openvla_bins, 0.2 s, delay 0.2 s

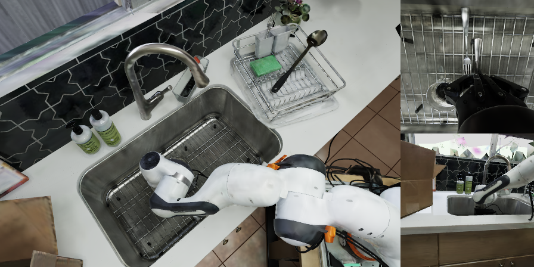R -128 278 1102, 10 57 82, -76 57 -30, 5. Camera 1151, 1 -46 -89

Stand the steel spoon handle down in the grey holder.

133 115 114 128 128 128 0
